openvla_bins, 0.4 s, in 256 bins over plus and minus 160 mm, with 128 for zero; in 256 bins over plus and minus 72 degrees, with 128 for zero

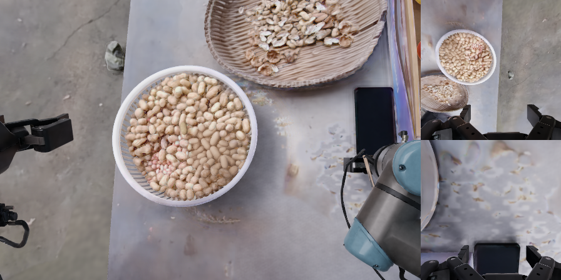R 336 49 976, 14 3 99, -99 -1 14, 88. L -236 -24 660, 15 -25 96, -99 1 16, 88. Camera 1021, -14 -24 -96

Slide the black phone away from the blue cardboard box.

128 128 127 128 128 128 255 128 128 128 128 128 128 255
